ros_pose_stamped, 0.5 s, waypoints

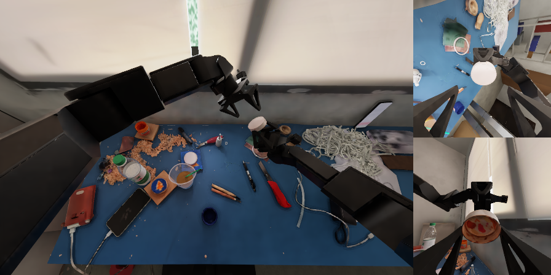R 495 -174 218, 38 67 63, 87 -50 0, 63. L 525 -123 268, -38 -67 -64, -31 -55 77, 87. Base. Camera 216 24 614, 51 -2 -86, -1 -100 1
right_pose: {position: {x: 0.4945, y: -0.1745, z: 0.2182}, orientation: {x: -0.370, y: -0.215, z: -0.783, w: 0.453}}
right_gripper: {position: 0.0631}
left_pose: {position: {x: 0.5246, y: -0.1234, z: 0.2683}, orientation: {x: 0.875, y: -0.232, z: -0.111, w: 0.411}}
left_gripper: {position: 0.0872}
base: {forward: 0.0000, left: 0.0000, turn_left: 0.000}

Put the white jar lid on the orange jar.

right_pose: {position: {x: 0.4942, y: -0.1745, z: 0.2185}, orientation: {x: -0.371, y: -0.218, z: -0.782, w: 0.451}}
right_gripper: {position: 0.0218}
left_pose: {position: {x: 0.5142, y: -0.1533, z: 0.2533}, orientation: {x: 0.874, y: -0.235, z: -0.111, w: 0.412}}
left_gripper: {position: 0.1000}
